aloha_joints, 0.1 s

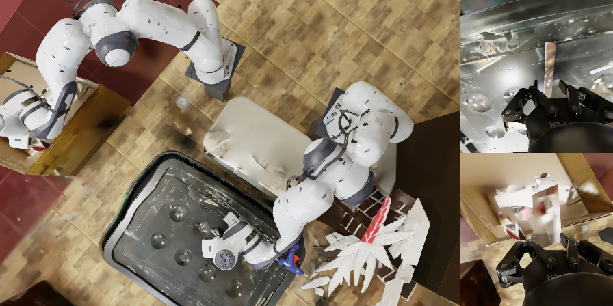R joints -58 46 23 -81 -30 123 -87, 539 -824 94, -8 -14 -99, -87 50 0, 66. L joints -17 47 -7 -87 4 131 -9, 646 49 22, -4 -1 -100, 31 95 -2, 59. Camera 417 -38 1396, -7 -4 -100, -42 91 0
[-0.293, 0.815, -0.125, -1.513, 0.077, 2.294, -0.155, 0.67, -1.005, 0.799, 0.403, -1.411, -0.530, 2.141, -1.511, 0.75]

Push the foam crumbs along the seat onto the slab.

[-0.292, 0.788, -0.127, -1.519, 0.075, 2.274, -0.152, 0.68, -0.872, 0.688, 0.343, -1.567, -0.643, 2.158, -1.311, 0.29]
